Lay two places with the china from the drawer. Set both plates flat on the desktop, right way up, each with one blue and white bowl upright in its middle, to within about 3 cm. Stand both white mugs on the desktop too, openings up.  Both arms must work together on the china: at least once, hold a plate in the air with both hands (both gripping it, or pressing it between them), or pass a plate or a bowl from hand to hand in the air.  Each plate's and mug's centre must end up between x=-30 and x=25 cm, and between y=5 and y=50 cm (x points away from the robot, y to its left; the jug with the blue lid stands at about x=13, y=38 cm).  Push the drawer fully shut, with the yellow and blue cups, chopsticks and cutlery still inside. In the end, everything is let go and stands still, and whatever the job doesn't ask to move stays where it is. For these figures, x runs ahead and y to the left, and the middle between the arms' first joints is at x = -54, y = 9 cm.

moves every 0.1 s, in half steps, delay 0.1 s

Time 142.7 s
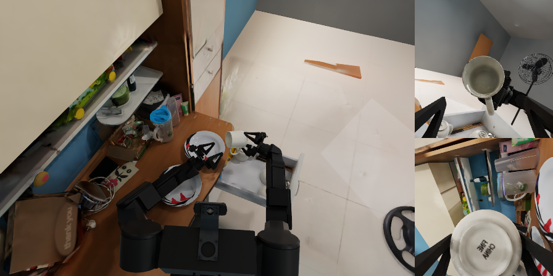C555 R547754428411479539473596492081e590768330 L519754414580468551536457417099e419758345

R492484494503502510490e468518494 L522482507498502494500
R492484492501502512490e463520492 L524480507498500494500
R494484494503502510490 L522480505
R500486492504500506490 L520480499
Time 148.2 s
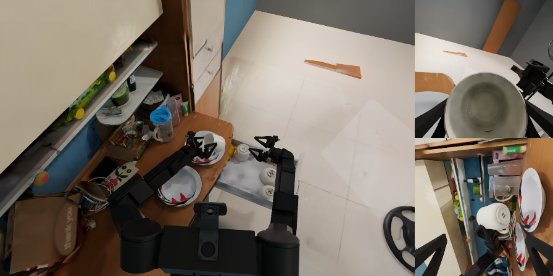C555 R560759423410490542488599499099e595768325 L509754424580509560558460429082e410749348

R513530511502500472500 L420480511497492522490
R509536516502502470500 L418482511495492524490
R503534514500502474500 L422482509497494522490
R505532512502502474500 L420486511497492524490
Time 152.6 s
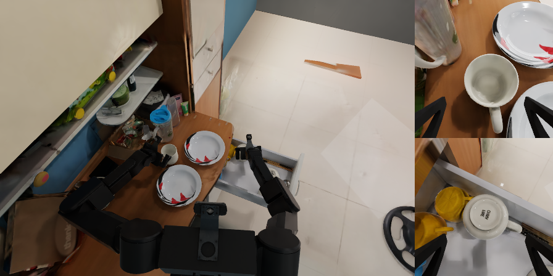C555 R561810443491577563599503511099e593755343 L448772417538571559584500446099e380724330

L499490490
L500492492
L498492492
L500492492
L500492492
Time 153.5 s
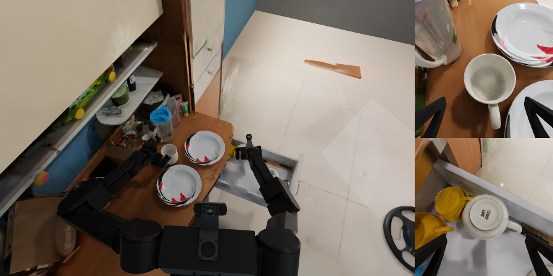C555 R561810443491577563599503511099e593755343 L448770416539571559584500446099e379723330

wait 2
R498506504
R499512510500496500500
R497526520498494500500
R500536528498494500500
R502542528
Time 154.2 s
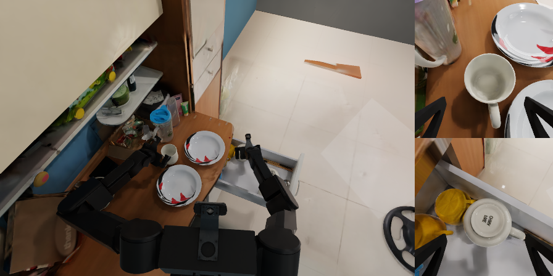C555 R560812447488576563599502516099e591753346 L448770416539571559584500446099e379723329

R503546524
R505542516
R505538512494502498500
R506526506
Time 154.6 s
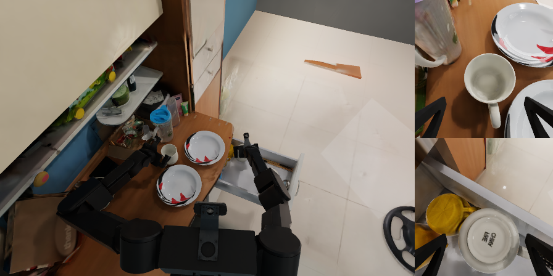C555 R558818452487576563598503517099e583749353 L448770416539571559584500446099e379723329

R508520504
R506510500
R504508498
R500502498500500500460
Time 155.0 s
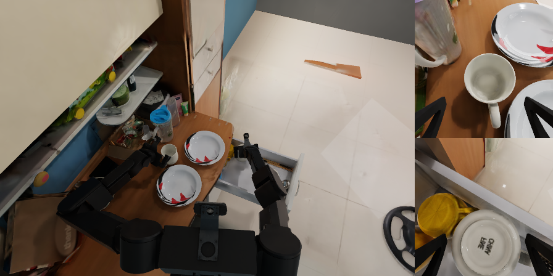C555 R559821453488577562599502517099e580746357 L448770416539571559584500446099e379723329

R500502498500500500460
R498502498500500500460
R500502498500500500460
R500502498500500500460
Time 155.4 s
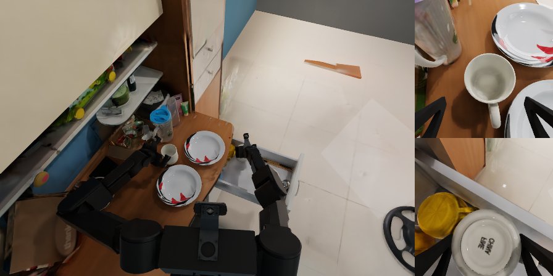C555 R559821453487577562599502517081e580746357 L448770416539571559584500446099e379723329

R500502498500500502460
R504496496 L504494500502502498500
R508490494 L506486500502502494500
R511476485 L516476501501504488500
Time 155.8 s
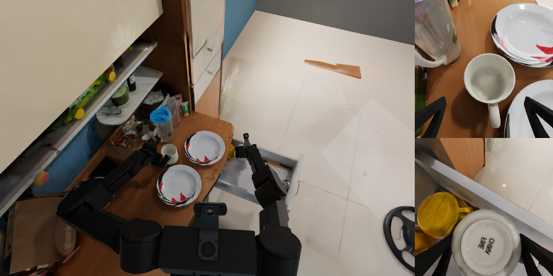C555 R559821453488578562599502517081e581747356 L448770415539570559584499445099e379723329

R521466479 L522468503503504482500
R525456475504500506490 L534468502505504480500
R523448475507500510490 L542474502505506480500
R515438479509498521490 L556484499503508478500
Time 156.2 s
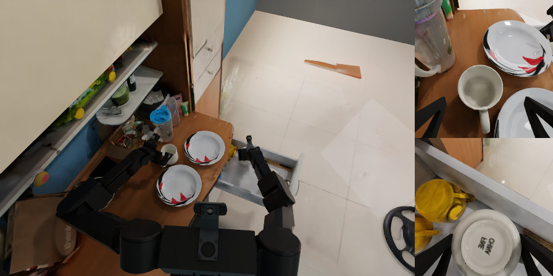C555 R564819446489580559599502516081e590751348 L452764416549564559582490443099e379723329

R511434481508500532490 L562488500503508476500
R515430483508502536490 L568492500502508474500
R515430483508502540490 L560494502503506476500
R511428485508500542490 L558496505503506476500
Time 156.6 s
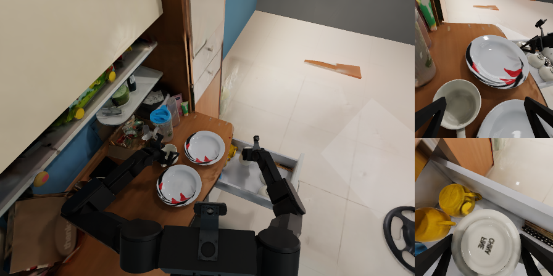C555 R565809441472574561596523515081e599754340 L462761415561554558577479439099e381727330

R511428489506502542490 L558496505503506476500
R510424491506504542490 L556500507501504476500
R506424494508502540490e510518467 L551504511501504478500
R502422494508502540490e504520472 L551504511501504478500
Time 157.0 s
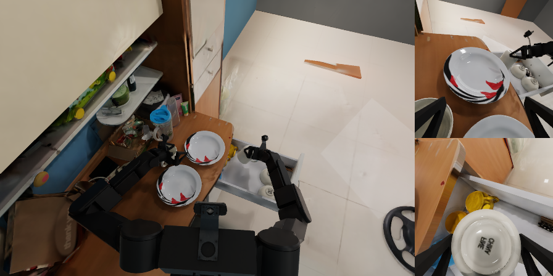C555 R566799437453563562586550515081e604757333 L474758414572541556569469434099e385733332

R498424496507504544490 L551504511501502476500
R490426495508502542490 L553502511501504476500
R490424497508502542490 L555504511499504478500
R484424497508502542490 L553502513501502478500
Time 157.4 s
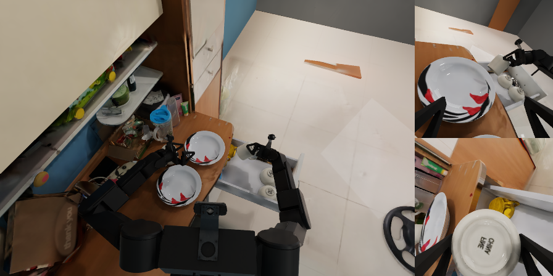C555 R565788436439547564568572514081e605760328 L484757414580528553560460431099e390740334

R478426497509502544490 L553502511501504476500
R474426496509500544490 L553506511499504476500
R476428493506500542490 L551506515499502478500
R478428493506502542490 L551504513499504478500
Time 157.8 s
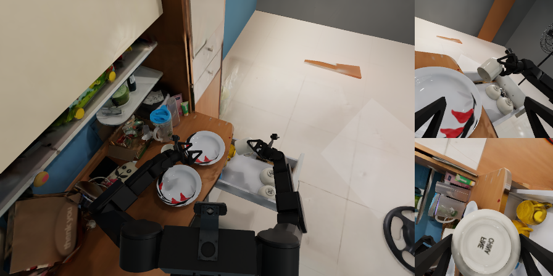C555 R562777435429526565545588514081e602764326 L494755415585514550550453428099e397746337

R475426491509502544490 L553502511499504476500
R471428490509502544490 L551502515499502476500
R469430488508502542490 L553504513499504478500
R469430484508502542490e445536485 L553504513501504478500
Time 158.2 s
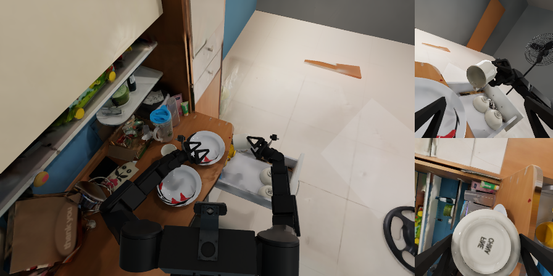C555 R557766433425504566518597514081e596768323 L504753415589499546539447425099e405752340

R471430484508502542490e441536483 L553502515499502478500
R481448487508502530490 L533508514497500488500
R485458485507502524490 L531506510499502488500
R491462482506502526490 L529502512499502486500
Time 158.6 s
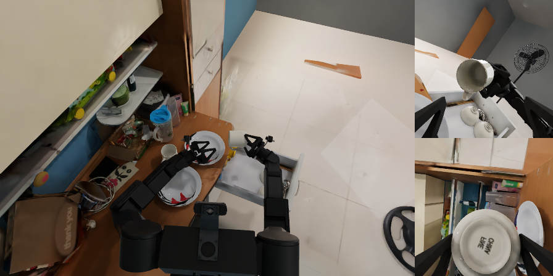C555 R551758431426486566495599515081e587774321 L512752416589487543529443423099e413756343

R487462481508504528490 L537506514497502488500
R485470485507502518490 L529502510500500492500
R493474484507502516490 L521502511500500494500
R501476486507502516490 L519500511500500492500
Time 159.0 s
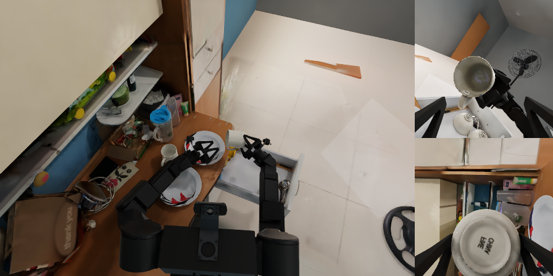C555 R547756428429476567482597516081e582777318 L516752416589481542524441423099e418758344

R497476484505502516490 L525500511500500492500
R493480484505502514490 L525500509500500494500
R495476484507504514490 L521498511500500494500
R499478486507504514490 L521500511500502494500
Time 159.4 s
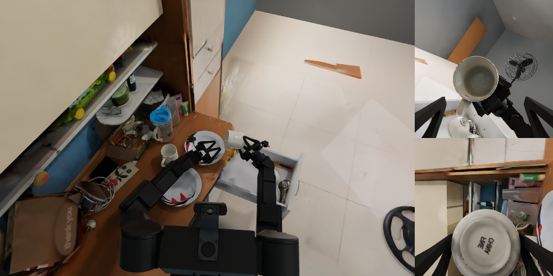C555 R546755426432470567474595516081e579779316 L519751416588476541520440423099e420760344

R499478486507502514490 L521500511500500494500
R503482490504502508490 L515500511
R508482494504502504490 L511498509
R508480496506502502490 L507498510
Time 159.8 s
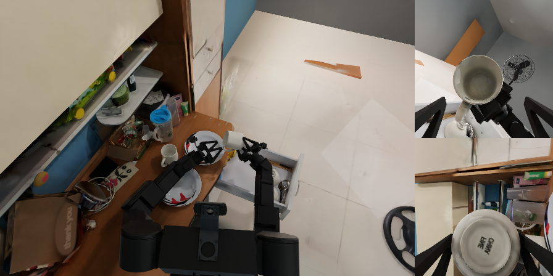C555 R544754424434466567469594516081e577780314 L520751416587474541518439423099e423761345

R508482498506502504490 L507498510
R508484498504502504490 L507498510
R508486498 L509498510
R504486496 L506496508
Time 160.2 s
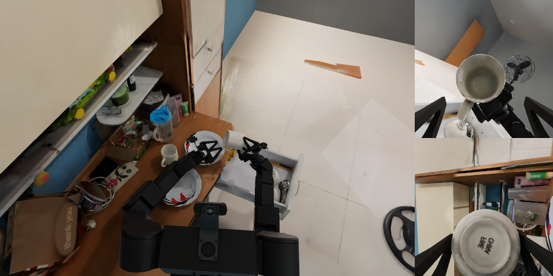C555 R545753424435465567468593517081e576780314 L520752417587474541518439423099e423761345

R502490498 L504494504
R500496498
hold
hold
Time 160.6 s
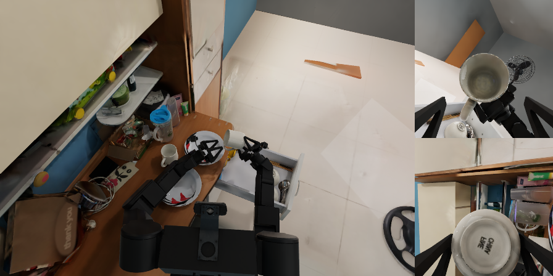C555 R545752424435464567468593519081e576780314 L521751417587474541518439423099e424760346

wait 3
L508498504
L514496507
L531488516
L541486522500502500500
L549484523
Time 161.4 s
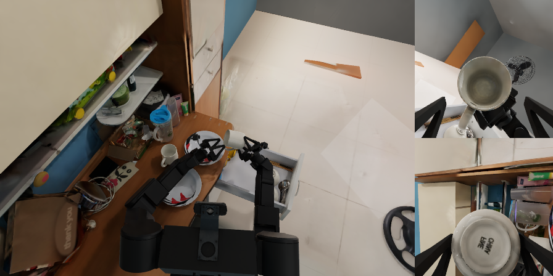C555 R545752424435464567468593519081e576780314 L525749420587473541518440422099e427760348

L549490521
L539496516
L529502510
Re488502501 L516508505
